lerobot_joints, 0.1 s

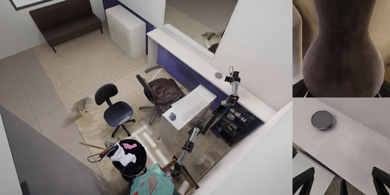R joints -55 64 80 -66 0 0, 158 -459 592, 37 -53 -76, -82 -57 -1, 89. L joints 110 178 134 -34 -15 109, -231 726 60, -31 8 -95, 3 -100 -9, 66. Camera -263 1209 2139, 45 -35 -82, -61 -79 0
{"right_j1.pos": -55.5, "right_j2.pos": 63.8, "right_j3.pos": 79.8, "right_j4.pos": -65.7, "right_j5.pos": -0.3, "right_j6.pos": 0.0, "right_grip.pos": 99, "left_j1.pos": 110.4, "left_j2.pos": 178.1, "left_j3.pos": 133.6, "left_j4.pos": -34.4, "left_j5.pos": -15.0, "left_j6.pos": 109.4, "left_grip.pos": 73}

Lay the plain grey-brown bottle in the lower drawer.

{"right_j1.pos": -55.5, "right_j2.pos": 63.8, "right_j3.pos": 79.8, "right_j4.pos": -65.7, "right_j5.pos": -0.3, "right_j6.pos": 0.0, "right_grip.pos": 100, "left_j1.pos": 110.5, "left_j2.pos": 178.0, "left_j3.pos": 133.5, "left_j4.pos": -34.6, "left_j5.pos": -15.2, "left_j6.pos": 109.2, "left_grip.pos": 28}
